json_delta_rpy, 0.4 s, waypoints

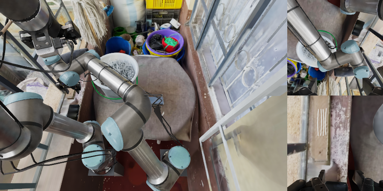R 391 424 236, 0 6 -100, 5 -100 -6, 61. L 276 237 718, 47 16 -87, -34 94 0, 87. Camera -135 -47 1064, 52 1 -86, 1 -100 -1

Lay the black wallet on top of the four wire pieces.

{"right": {"position": {"x": -96.0, "y": 4.1, "z": -16.5}, "rotation": {"roll": -3.5, "pitch": -0.3, "yaw": 0.0}, "grip": 1.00}}
